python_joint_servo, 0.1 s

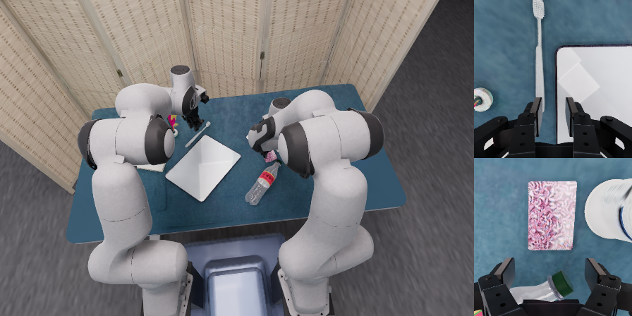R joints 12 17 -5 -137 4 154 -58, 498 -195 70, 0 0 -100, 29 -96 0, 68. L joints -3 28 -6 -107 4 135 -17, 632 160 123, 0 0 -100, -63 -78 0, 24. Camera -166 -17 1122, 52 -1 -85, -5 -100 -2
right.servo_j([0.201, 0.290, -0.085, -2.397, 0.061, 2.687, -1.010])
right.gripper.move(0.068)
left.servo_j([-0.046, 0.496, -0.101, -1.870, 0.073, 2.361, -0.293])
left.gripper.move(0.024)

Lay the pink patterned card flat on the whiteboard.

right.servo_j([0.202, 0.300, -0.083, -2.393, 0.063, 2.694, -1.006])
